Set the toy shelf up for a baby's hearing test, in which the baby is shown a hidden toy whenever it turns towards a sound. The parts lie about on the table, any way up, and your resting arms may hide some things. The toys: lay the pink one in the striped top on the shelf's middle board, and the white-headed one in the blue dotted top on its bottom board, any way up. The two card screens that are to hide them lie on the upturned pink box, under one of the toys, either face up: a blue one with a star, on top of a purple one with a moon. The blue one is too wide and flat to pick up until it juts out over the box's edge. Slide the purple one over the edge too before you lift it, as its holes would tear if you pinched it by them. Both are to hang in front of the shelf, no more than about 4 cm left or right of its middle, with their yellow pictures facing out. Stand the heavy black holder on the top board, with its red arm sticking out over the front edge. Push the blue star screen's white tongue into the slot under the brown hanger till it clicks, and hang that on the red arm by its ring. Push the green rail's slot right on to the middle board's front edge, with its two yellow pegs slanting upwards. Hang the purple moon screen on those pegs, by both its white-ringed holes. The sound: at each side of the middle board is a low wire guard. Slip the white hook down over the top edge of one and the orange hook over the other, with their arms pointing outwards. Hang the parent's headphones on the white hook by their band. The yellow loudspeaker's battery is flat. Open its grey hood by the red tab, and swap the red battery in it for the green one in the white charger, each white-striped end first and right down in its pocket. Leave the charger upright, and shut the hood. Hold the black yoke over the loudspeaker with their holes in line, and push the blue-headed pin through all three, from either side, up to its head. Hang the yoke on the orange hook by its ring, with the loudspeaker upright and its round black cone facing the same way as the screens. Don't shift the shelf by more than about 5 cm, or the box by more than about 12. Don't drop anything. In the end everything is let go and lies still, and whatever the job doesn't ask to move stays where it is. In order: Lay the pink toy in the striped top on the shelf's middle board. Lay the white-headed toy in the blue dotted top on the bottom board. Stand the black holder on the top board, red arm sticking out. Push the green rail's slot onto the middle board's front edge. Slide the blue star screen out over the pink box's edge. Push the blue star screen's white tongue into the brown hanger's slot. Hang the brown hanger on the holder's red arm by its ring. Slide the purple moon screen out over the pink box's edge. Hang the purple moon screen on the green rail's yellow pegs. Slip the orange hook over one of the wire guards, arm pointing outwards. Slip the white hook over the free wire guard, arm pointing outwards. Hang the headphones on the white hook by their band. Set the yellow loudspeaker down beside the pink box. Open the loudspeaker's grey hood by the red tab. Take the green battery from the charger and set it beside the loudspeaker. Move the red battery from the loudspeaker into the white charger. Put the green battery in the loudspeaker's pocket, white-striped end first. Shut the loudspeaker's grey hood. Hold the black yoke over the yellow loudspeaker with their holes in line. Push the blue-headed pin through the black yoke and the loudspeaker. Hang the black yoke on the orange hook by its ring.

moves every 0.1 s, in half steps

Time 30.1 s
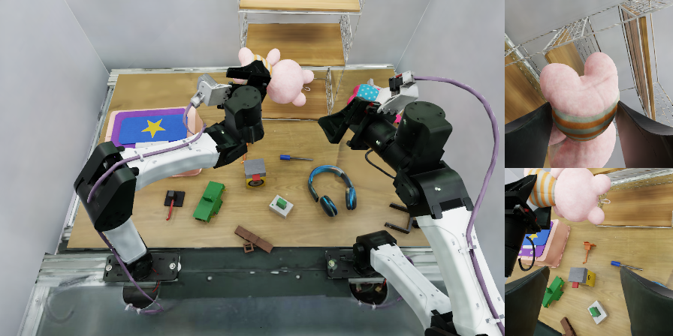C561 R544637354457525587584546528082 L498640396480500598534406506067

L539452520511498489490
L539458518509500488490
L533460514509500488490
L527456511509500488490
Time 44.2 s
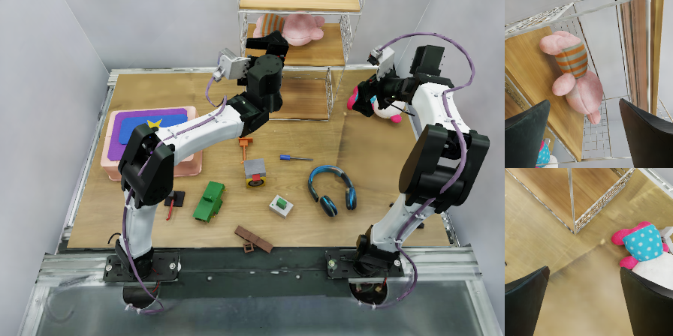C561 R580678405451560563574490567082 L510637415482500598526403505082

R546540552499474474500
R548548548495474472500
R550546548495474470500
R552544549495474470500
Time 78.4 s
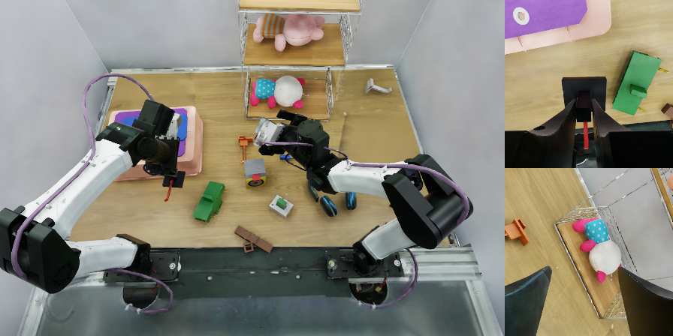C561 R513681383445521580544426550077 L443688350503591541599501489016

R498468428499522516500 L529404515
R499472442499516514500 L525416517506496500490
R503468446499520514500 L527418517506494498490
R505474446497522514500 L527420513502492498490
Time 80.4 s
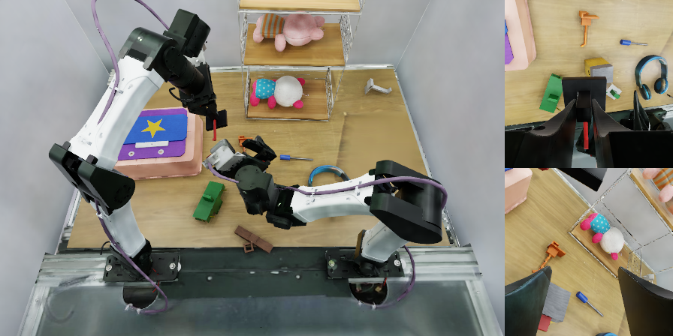C561 R493673360473512595571435528077 L474652373519589542597475508016

R497466512505506522500 L582502534500484456490
R500468510503506518500 L578514538502484452490
R500470510503504518500 L570526533502486454490
R500474510503504514500 L559514527506488456490
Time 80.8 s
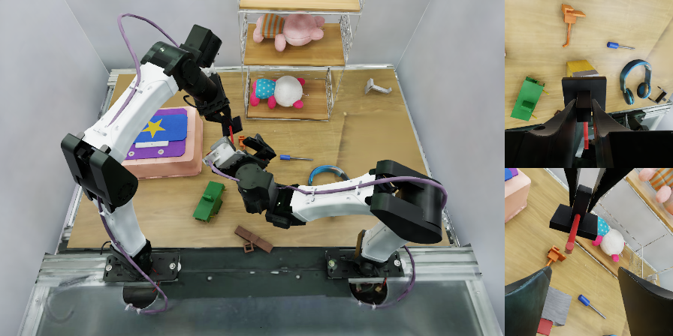C561 R492670360473510596574439527077 L483666376527590534592465519016

R502482508502504510500 L549486526514490459490
R502488504502502506500 L539466526518490461490
R502494502 L531456524520492465490
L527456521517494471490
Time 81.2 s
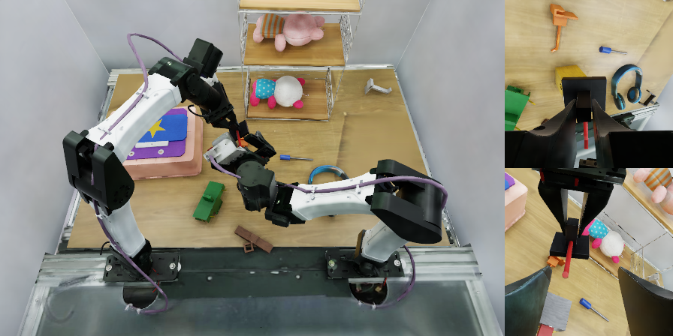C561 R492668361474508596577442525077 L486672378534587535587457524016

L525456517515496475490
L525456513515496477490
L521458513513496477490
L519462511513498479490
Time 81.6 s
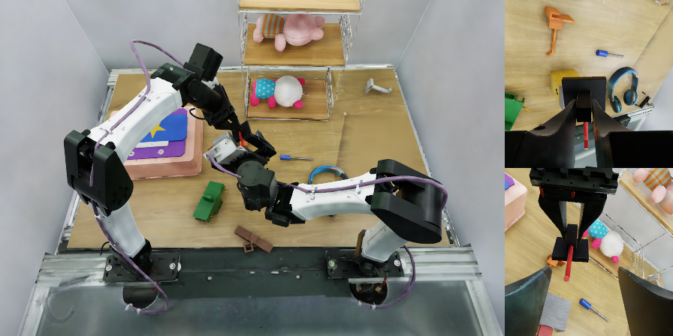C561 R492668362474507596578442525077 L487675379536586536585454525016

L519458511513498479490
L519452511515498479490
L518446509515498479490
L518440507515498481490
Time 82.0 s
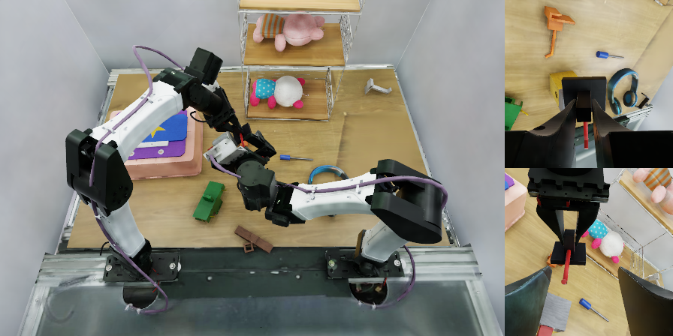C561 R492668362474507596578442525077 L488678380537586535584453526016

L516436507515498483490
L516436507515500483490
R502504498 L516436507515500483490
R502506498 L514440507513500485490
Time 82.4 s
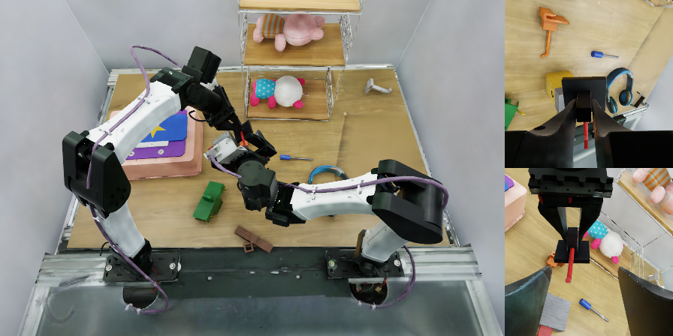C561 R492668362474507596578443525077 L489674380540583538582449525016

R502506498 L512454507511500489490
R502506498 L508476506506500494490
R502506498 L506490508
R500506498 L504496508
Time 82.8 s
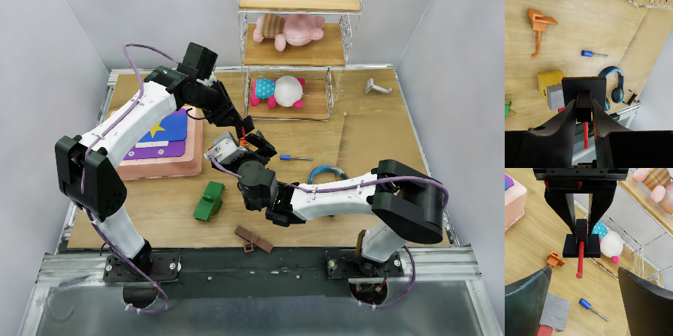C561 R492668361474507596578442525077 L490670380543580541580445523016

R500504500 L504498506
L502502504
L502508502
L500510502
L500510502
L500510502
L500510500
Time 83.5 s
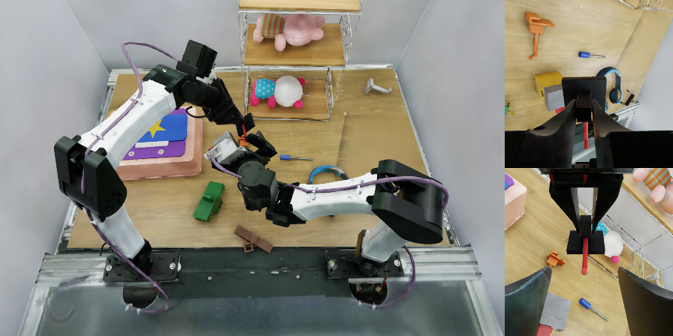C561 R492668361474507596578442525077 L490668381544579542580444522016

L500510500
L500508500
L500504500
hold
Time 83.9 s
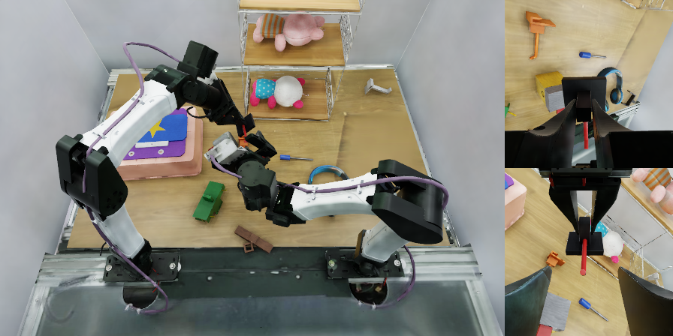C561 R492668361474507596578442525077 L490669381544580541580445523016

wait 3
R497508524
R494512544
R494514546
R484512545
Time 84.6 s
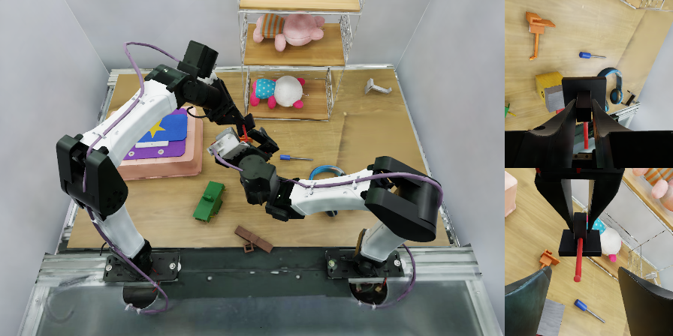C561 R495672367477510597576440524077 L490669381544580541580445523016

R474500539502496506500
R472490537504496508500
R474482533506498510500
R475480529506496510500
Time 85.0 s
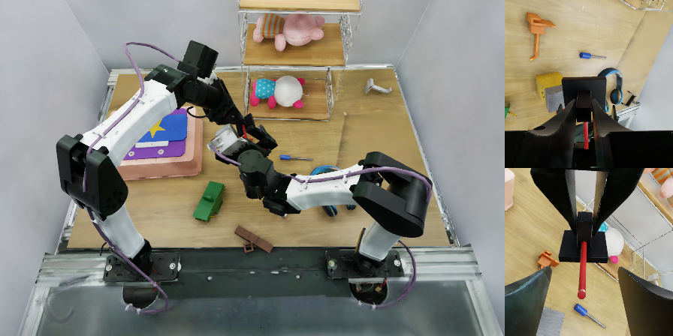C561 R494674371477511597575439525077 L490669381543580542580445523016

R475480527506496510500
R477480527506498510500
R477480529506498510500
R477480527506498510500
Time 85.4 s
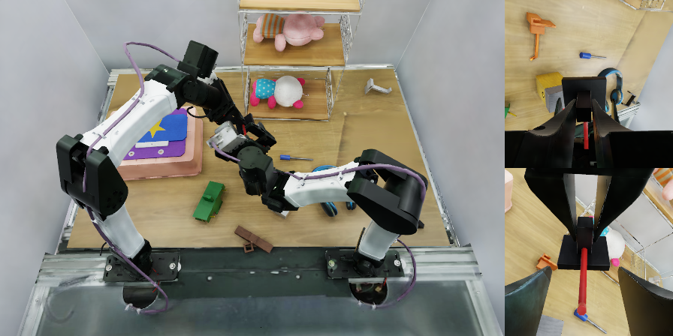C561 R494675374476511597575439525077 L490669381543580542580445523016

R477480525506498510500
R479478519506498510500
R479478513504498510500
R479476511504498510500
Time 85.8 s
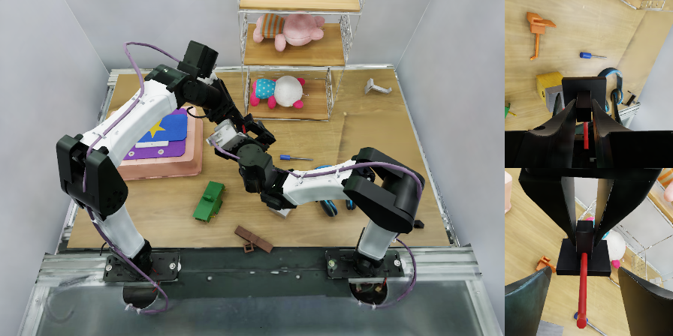C561 R493675375476511597575439525077 L490669381543580541580445523016

R481476511504498510500
R481478511504498510500
R486484509504498508500
R490492506
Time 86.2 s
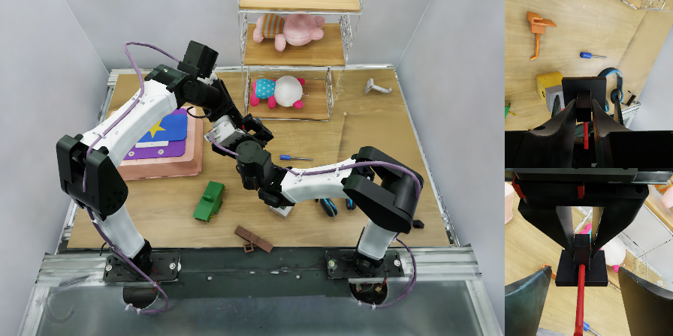C561 R491673376475508597577441525077 L490669381543580541580445523016

R494498502
hold
hold
hold
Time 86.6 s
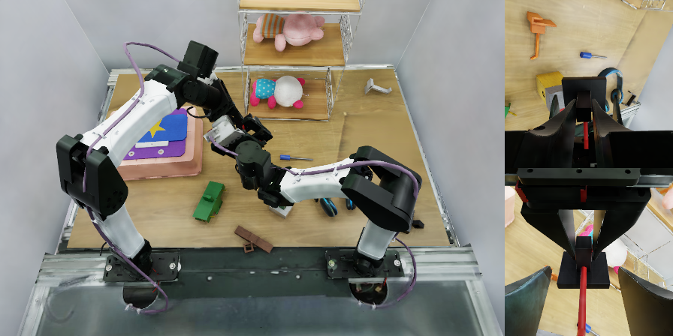C561 R491672376475508596577442525077 L490669381543580541580445523016

hold
hold
R500500498500500500460
R502500500500500500460
